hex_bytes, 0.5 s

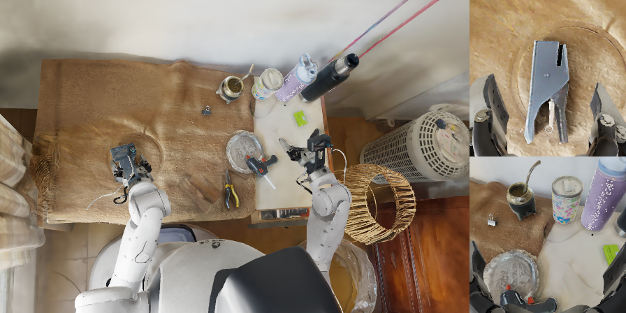R 536 1028 319, -32 26 91, 95 2 32, 126. L 14 1194 225, -27 70 66, 92 0 38, 89. Camera 1265, 29 93 21, 95 -30 0

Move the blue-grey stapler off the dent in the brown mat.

8008008008008008000006FE81E9088008008004A0
